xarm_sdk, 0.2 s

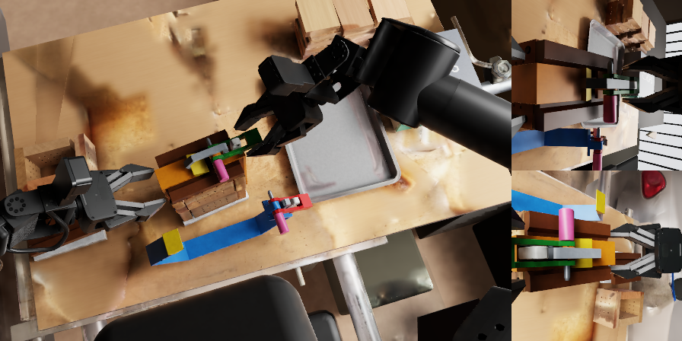R 410 -112 182, -11 76 -64, 99 13 -1, 44. L 381 66 144, 12 -86 -49, -99 -14 0, 49. Camera 118 -40 932, 30 -8 -95, -27 -96 0
right.set_servo_cartesian([410.3, -112.5, 181.5, -179.5, -50.2, 97.3])
right.set_gripper_position(348)
left.set_servo_cartesian([381.3, 66.4, 144.4, 179.8, -60.7, -82.0])
left.set_gripper_position(394)

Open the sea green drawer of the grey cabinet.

right.set_servo_cartesian([410.8, -112.5, 182.4, -179.6, -50.1, 97.5])
right.set_gripper_position(350)
left.set_servo_cartesian([382.5, 68.0, 143.7, 179.9, -60.5, -81.9])
left.set_gripper_position(396)
